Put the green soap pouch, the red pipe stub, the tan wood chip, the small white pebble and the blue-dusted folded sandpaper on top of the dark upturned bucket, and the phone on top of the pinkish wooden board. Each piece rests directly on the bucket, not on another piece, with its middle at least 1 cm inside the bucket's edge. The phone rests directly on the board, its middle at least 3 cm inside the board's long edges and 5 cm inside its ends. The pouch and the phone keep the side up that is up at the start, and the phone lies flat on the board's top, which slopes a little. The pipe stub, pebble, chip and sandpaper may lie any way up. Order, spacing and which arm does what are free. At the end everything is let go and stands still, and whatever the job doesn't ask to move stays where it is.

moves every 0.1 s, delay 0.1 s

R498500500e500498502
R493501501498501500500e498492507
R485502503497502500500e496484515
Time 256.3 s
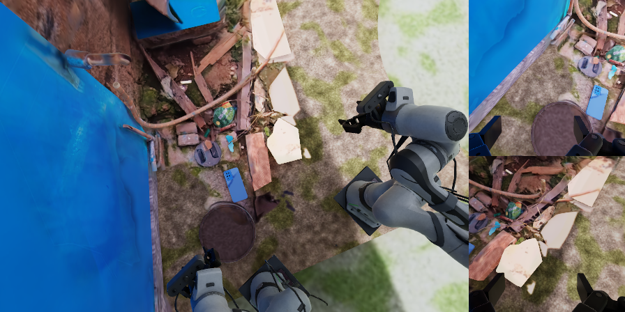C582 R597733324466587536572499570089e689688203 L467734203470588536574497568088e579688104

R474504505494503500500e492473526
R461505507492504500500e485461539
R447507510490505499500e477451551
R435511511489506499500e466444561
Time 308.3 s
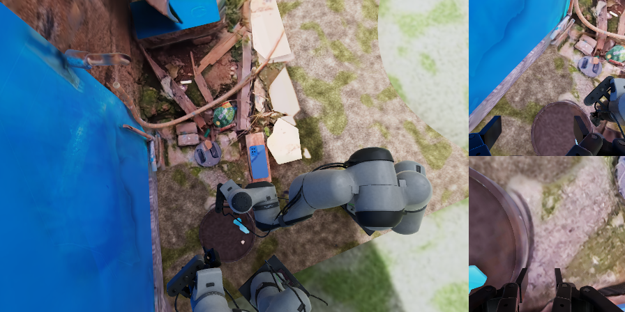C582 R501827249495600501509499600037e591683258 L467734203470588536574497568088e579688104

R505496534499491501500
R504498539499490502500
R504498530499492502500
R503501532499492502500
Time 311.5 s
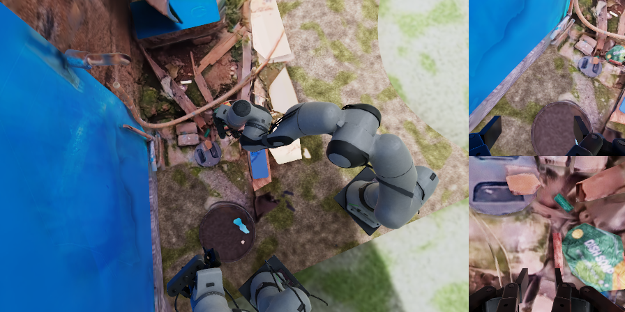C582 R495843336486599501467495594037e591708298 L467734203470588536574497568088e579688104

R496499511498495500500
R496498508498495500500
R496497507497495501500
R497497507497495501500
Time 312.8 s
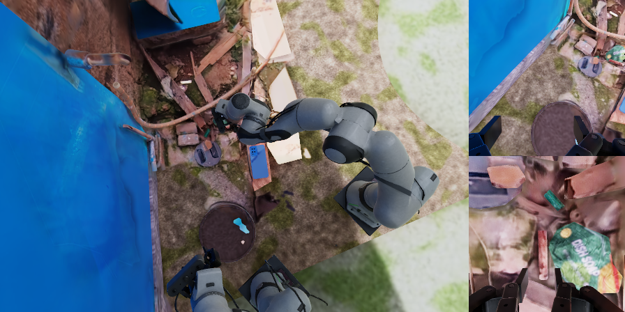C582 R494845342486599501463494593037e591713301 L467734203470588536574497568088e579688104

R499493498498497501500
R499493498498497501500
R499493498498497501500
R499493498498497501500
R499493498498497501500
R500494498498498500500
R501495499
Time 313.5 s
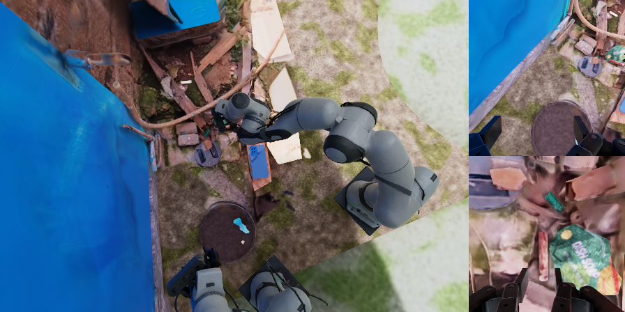C582 R493844342485599499462495592037e591713301 L467734203470588536574497568088e579688104

R501496499
R501497498
R501498498
R501498498
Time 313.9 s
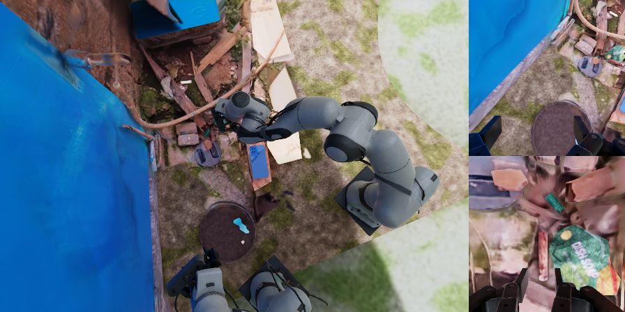C582 R493844342486599499462495592037e592713302 L467734203470588536574497568088e579688104

R501498499
R501498499
R501498499
R501498498
R501498498
R501498499
R501498499
R499513499
R497526499
R495535499
R493538500
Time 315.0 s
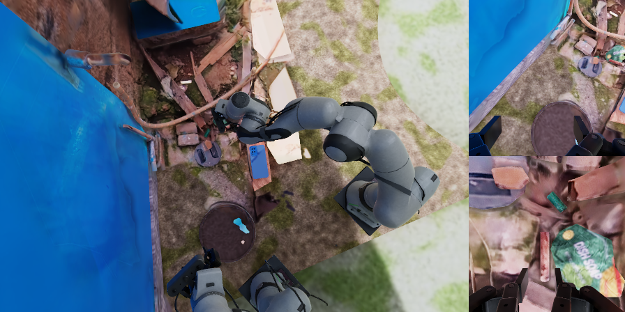C582 R494848341487599498462497592037e591716302 L467734203470588536574497568088e579688104

R491535501
R490529503
R490520505
R491516506503499502500
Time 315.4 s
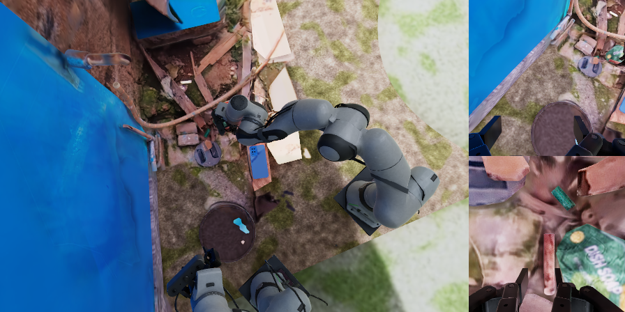C582 R494856340487599496462499592037e589722303 L467734203470588536574497568088e579688104

R492513506503499502500
R493512506503500501500
R493512505503500501500
R493513505503500501500
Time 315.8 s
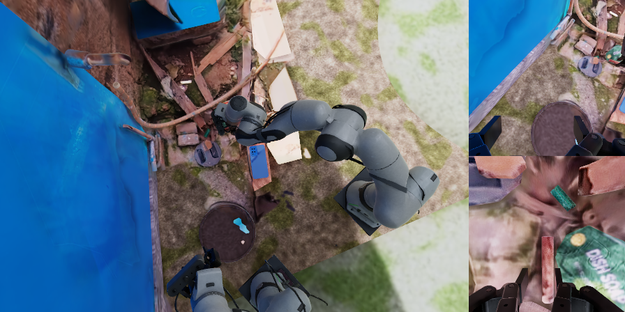C582 R493859340487599495462499592037e588726304 L467734203470588536574497568088e579688104

R493513505503500501500
R494511505503499501500
R495508505503499501500
R495505505503499501500
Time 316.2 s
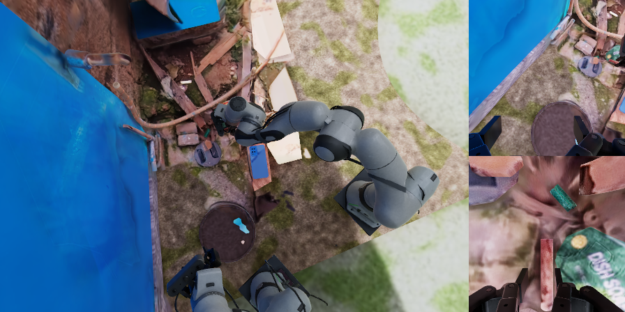C582 R492862340487599495462499592037e588728304 L467734203470588536574497568088e579688104

R496503504503500501500
R496503504503500501500
R496503504503500501500
R496503504503500501500
R496503504503500501500
R496503503503500501500
R496503503503500501500
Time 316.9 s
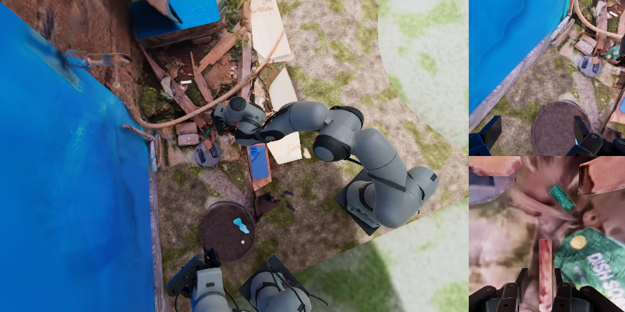C582 R492862341486599495461499592037e588729304 L467734203470588536574497568088e579688104

R497503503
R497502503
R498502503
R498501503
R498501503
R498502502
R498502502
R498502502
R498501502
R498501503
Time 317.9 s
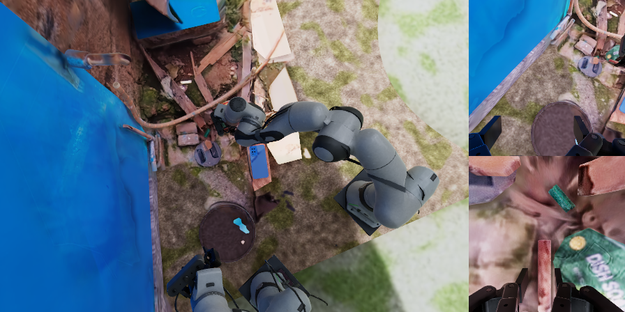C582 R491863341486599496461498592037e587729303 L467734203470588536574497568088e579688104

R498501502
R499501502
R499501502
R499501501
R498501501
R498501501
R499501501501500500464
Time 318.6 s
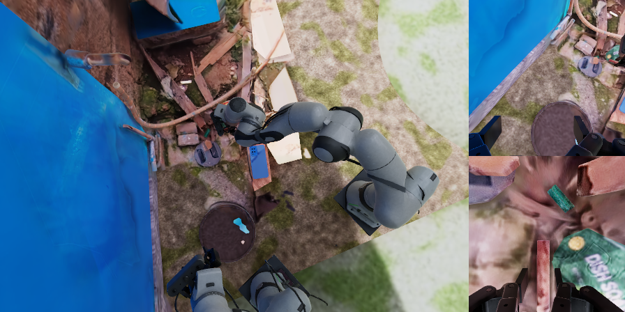C582 R491863341486599497461497592037e587729303 L467734203470588536574497568088e579688104

R499501502501500500464
R499501502501500500468
R499501502501500500478
R499501501501500500485
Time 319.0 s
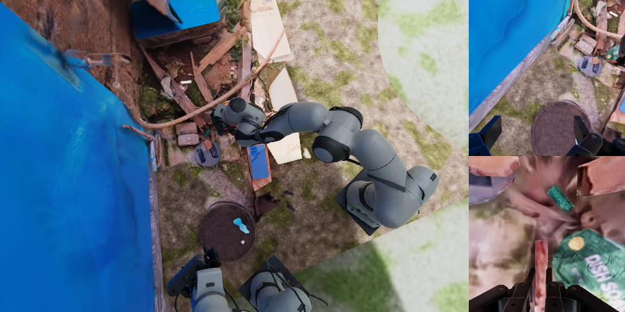C582 R491863341486599497461497592016e587729303 L467734203470588536574497568088e579688104

R499501501501500500485
R499501501501500500485
hold
hold
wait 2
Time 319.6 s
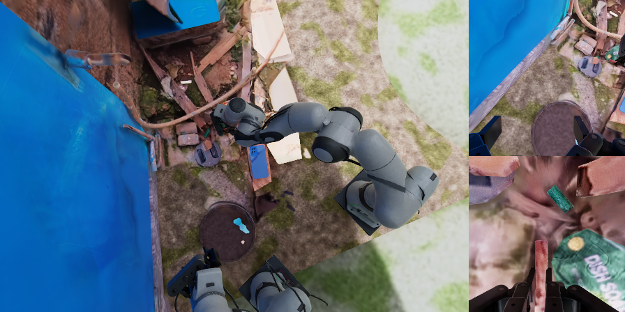C582 R491863341486599497461497592016e587729303 L467734203470588536574497568088e579688104

hold
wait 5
R503479500
R507457499
R509442483
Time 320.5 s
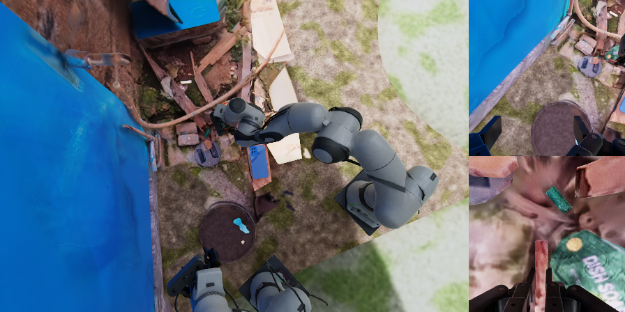C582 R490862342485599498460496592016e587728302 L467734203470588536574497568088e579688104

R512431467499502499490
R514441450498502498490
R516454440497502498490
R517468437498502498490
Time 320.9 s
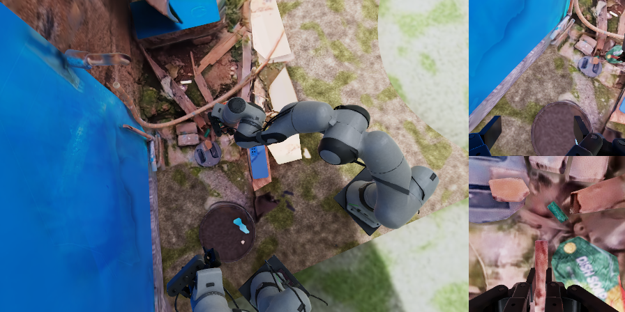C582 R488848337484599500461494592016e588717300 L467734203470588536574497568088e579688104

R517480452498502498490
R517483454498502498490
R516482455498503498490
R514479451499503499490
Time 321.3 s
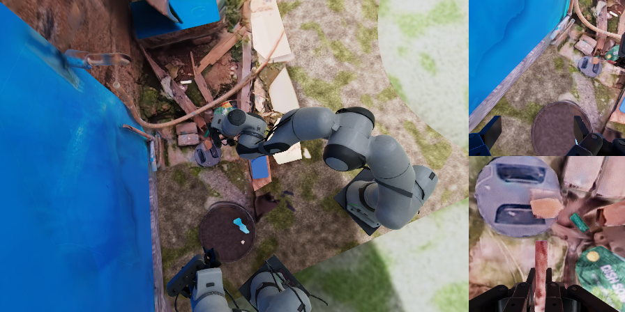C582 R489844323485599498461495592016e588709295 L467734203470588536574497568088e579688104

R513480461
R513479459
R514479457
R514478453499502498490
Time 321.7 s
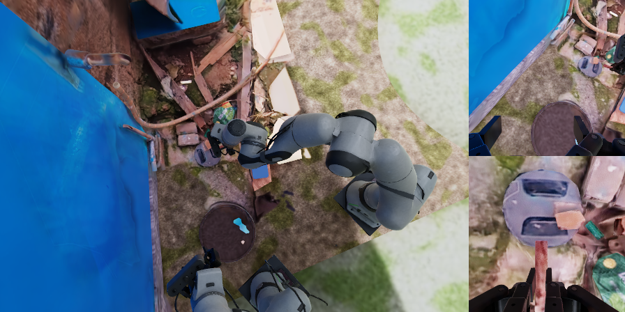C582 R488841310484599498463496593016e588704290 L467734203470588536574497568088e579688104

R514481463499502498490
R514480461499502498490
R514480459499503498490
R514479453499503498490
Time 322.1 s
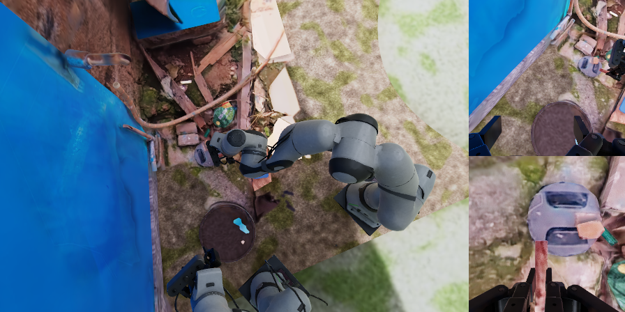C582 R488838301484599498463496593016e587700286 L467734203470588536574497568088e579688104

R514481462
R513480459
R514480458
R514479453
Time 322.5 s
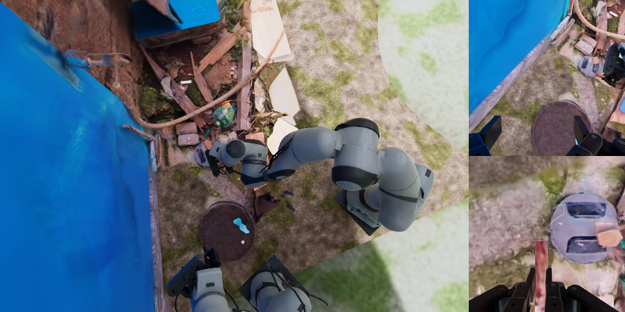C582 R487835290485599497464497593016e587697281 L467734203470588536574497568088e579688104

R514482463
R514481461500502499490
R514481460
R514480455500503499490
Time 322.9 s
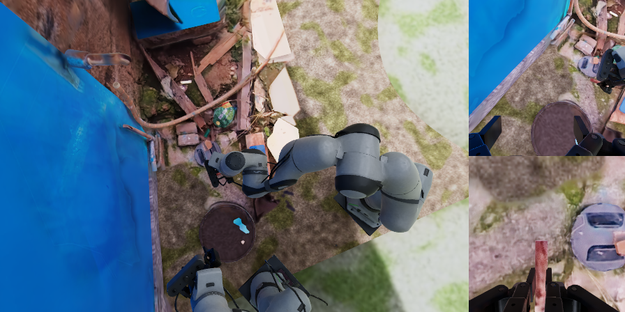C582 R487832277484599497465497594016e587694275 L467734203470588536574497568088e579688104

R515483465
R515482464
R515482463
R514481458
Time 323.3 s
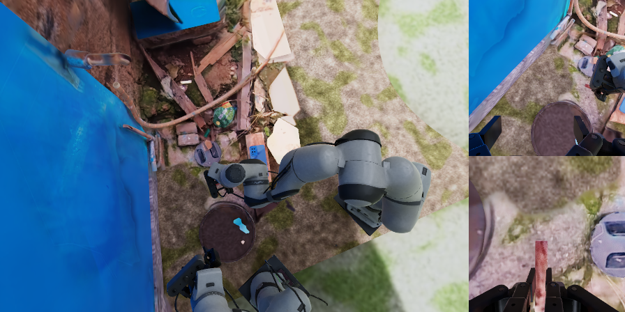C582 R487830267484599497466498594015e587691271 L467734203470588536574497568088e579688104

R515484467
R515484465500502498490
R516485463500503498490
R515484458500503498490
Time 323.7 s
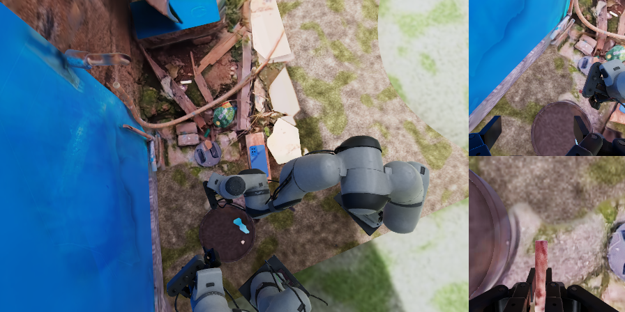C582 R486827255483599496467498594015e587690266 L467734203470588536574497568088e579688104

R516486468
R516488465
R516490464501502497490
R516491460501502497490
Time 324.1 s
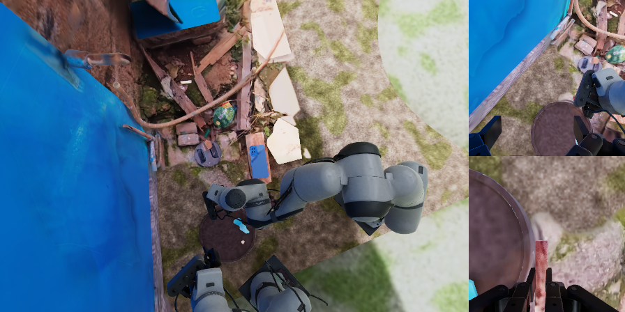C582 R486826244483598496468499595015e586689261 L467734203470588536574497568088e579688104

R516491470501502497490
R515499476502502497490
R514505483502502498490
R514510487502502498490
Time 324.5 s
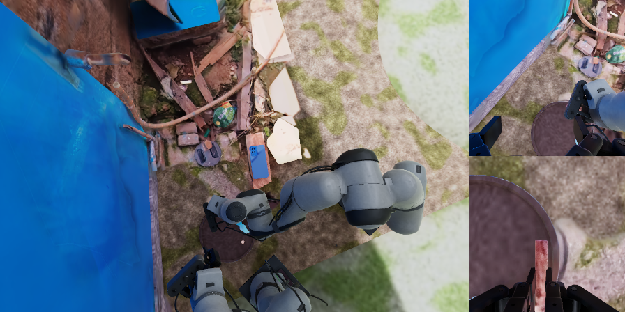C582 R486826232483598495469499595015e586689257 L467734203470588536574497568088e579688104

R513512488502501498490
R511512490
R509512494
R507510498
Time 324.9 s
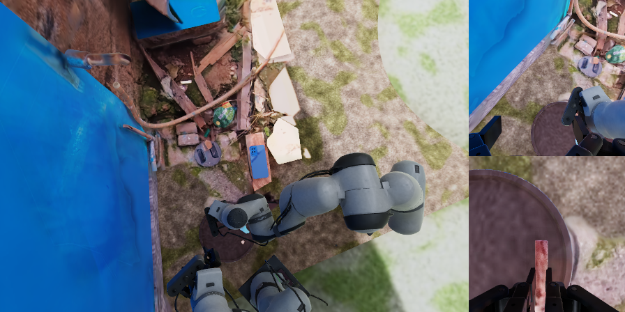C582 R488830228484599496469499595015e584690254 L467734203470588536574497568088e579688104

R506510501
R505509502
R504509501
R504509500
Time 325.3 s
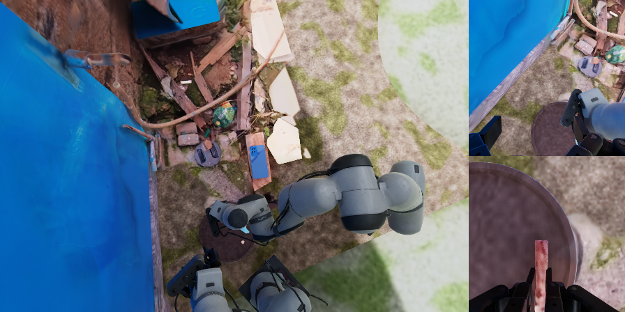C582 R489832229484599496469499595015e583692254 L467734203470588536574497568088e579688104

R504507499
R504504499
R503502500
R503500500
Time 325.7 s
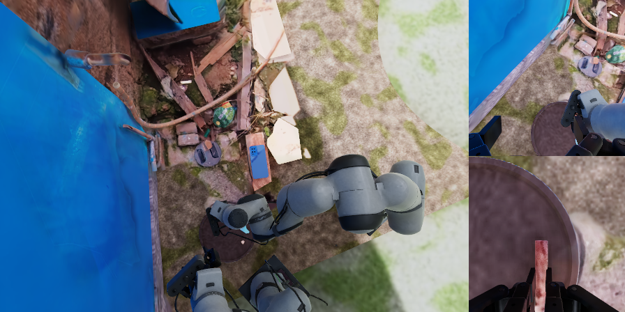C582 R489835228484599496469499595015e582693254 L467734203470588536574497568088e579688104

R503499500
R504499500
R504499500
R504499500
R504499501
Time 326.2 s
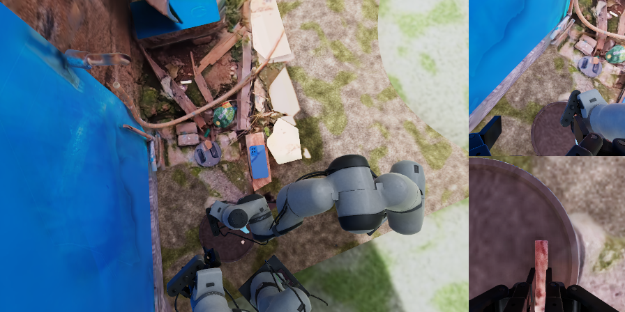C582 R489835228484599496469498595015e582693254 L467734203470588536574497568088e579688104

R504499501
R504499501
R504499501
R504499501
R504499501
R504499501
R504499501
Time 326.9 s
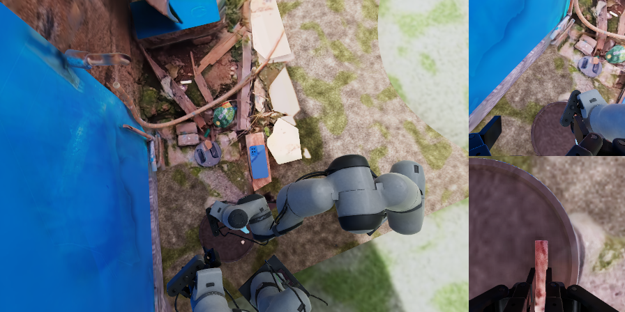C582 R489835228484599497470498595015e582693254 L467734203470588536574497568088e579688104

R504499500
R504499500
R504499500
R504499500
R504499500
R504499500
R504499500
R504499500
R504499500
R504499500
R503499500
R502499500
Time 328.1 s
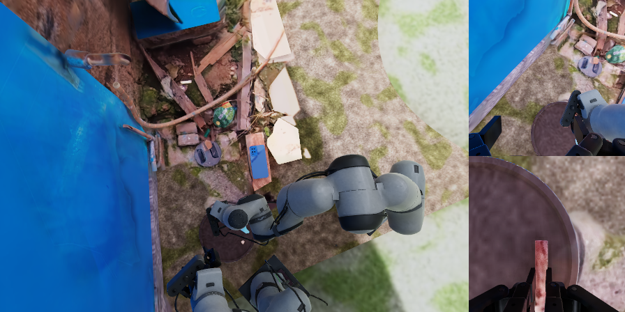C582 R489835229485599497470498595015e582693254 L467734203470588536574497568088e579688104

hold
hold
R499499499499500500521
R499499499499500500521
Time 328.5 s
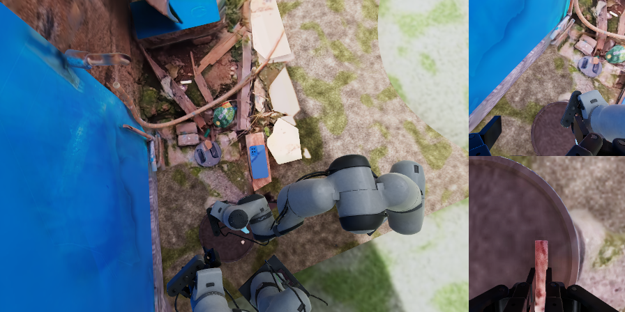C582 R490835229485599497470498595016e583692254 L467734203470588536574497568088e579688104

R499499499499500500521
R498499499499500501511
R497498500
R497498500
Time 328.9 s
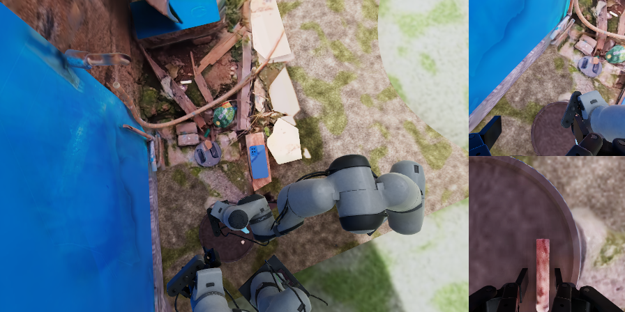C582 R490835229486599497470498595037e583692254 L467734203470588536574497568088e579688104

R497498500
R497498500
R497498499
R497498499
R497499499
R497499499
